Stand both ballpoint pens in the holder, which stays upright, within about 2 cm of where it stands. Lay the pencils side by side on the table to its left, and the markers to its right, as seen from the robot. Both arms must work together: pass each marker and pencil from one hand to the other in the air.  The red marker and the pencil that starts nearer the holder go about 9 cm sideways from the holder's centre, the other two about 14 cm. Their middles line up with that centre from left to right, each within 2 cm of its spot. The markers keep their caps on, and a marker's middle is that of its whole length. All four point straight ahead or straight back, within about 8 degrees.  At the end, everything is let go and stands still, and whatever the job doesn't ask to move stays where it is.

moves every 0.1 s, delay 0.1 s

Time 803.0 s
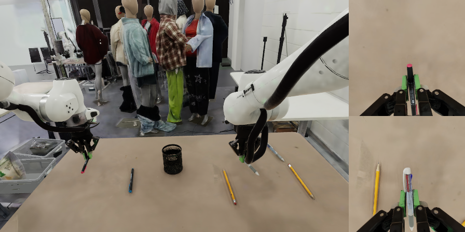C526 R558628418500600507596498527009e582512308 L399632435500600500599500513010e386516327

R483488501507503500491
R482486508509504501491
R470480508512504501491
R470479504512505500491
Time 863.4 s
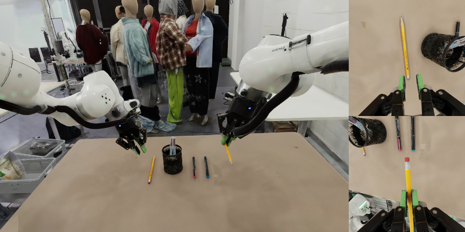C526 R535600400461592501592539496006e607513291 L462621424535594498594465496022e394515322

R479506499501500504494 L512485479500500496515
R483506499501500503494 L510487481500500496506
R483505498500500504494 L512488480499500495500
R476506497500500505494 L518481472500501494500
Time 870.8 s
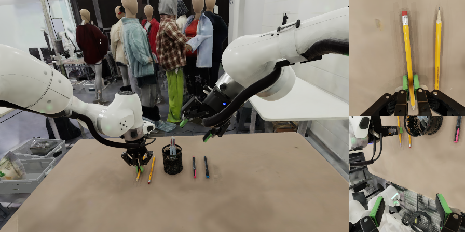C526 R509588397439579502579561497080e608513293 L456646425500600500600500495007e402523336

L500500501500500500514
L499500501500500500513
L500501500500500500512
hold
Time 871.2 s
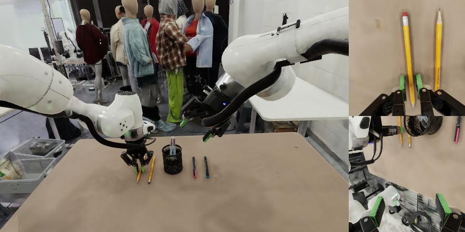C526 R509588397439579502579561497080e608513293 L456646426500600500600500495020e402522335

L500488500
L499475501
L499463499500500500540
L500465498500500500540
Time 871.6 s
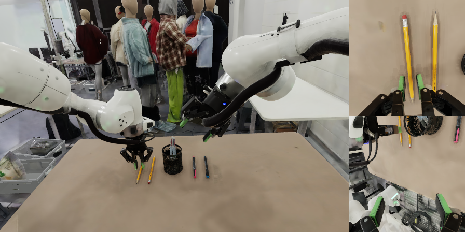C526 R509588397439579502579561497080e608513293 L456637426500600500600500495022e401521333

L500474498499500500540
L500482499499500500540
L500484499499500500540
L500486499500500500533
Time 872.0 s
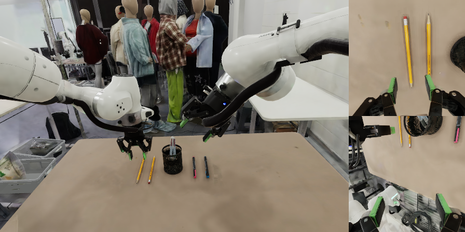C526 R509588397439579502579561497080e608513293 L456629426500600500600500495053e399519330

L500488499500500500524
L500491499500500500515
L500492499500500500507
L500491499
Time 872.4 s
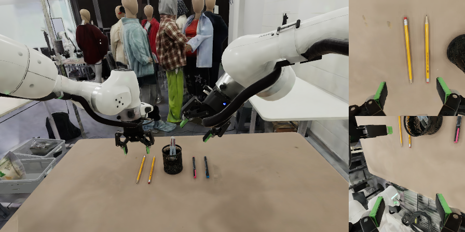C526 R509588397439579502579561497080e608513293 L456624426500600500600500495081e399518328

L500491499
L500492499
L500495499
L500498499
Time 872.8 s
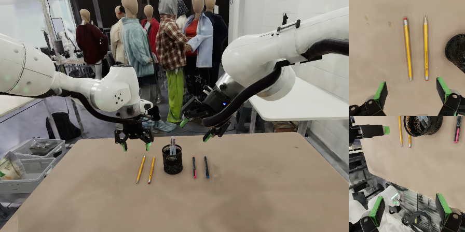C526 R509588397439579502579561497080e608513293 L456621426500600500600500495081e398518327

hold
hold
hold
hold
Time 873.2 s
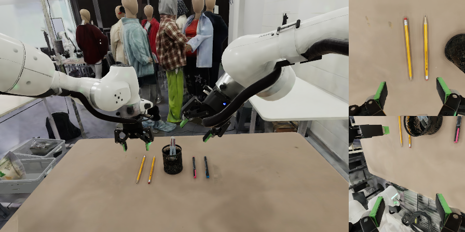C526 R509588397439579502579561497080e608513293 L456621426500600500600500495081e398517327

hold
hold
hold
hold
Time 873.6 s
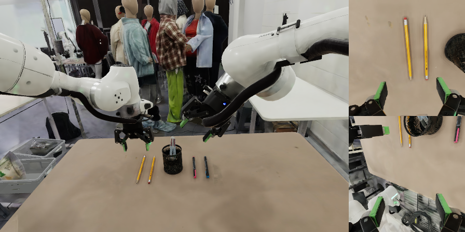C526 R509588397439579502579561497080e608513293 L456621426500600500600500495081e398517327

hold
hold
hold
hold
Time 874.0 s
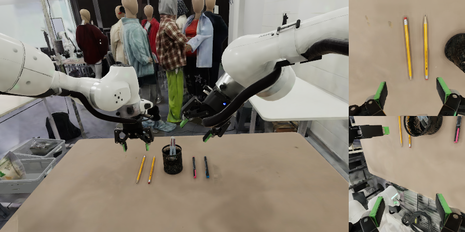C526 R509588397439579502579561497080e608513293 L456621426500600500600500495081e398517327

done
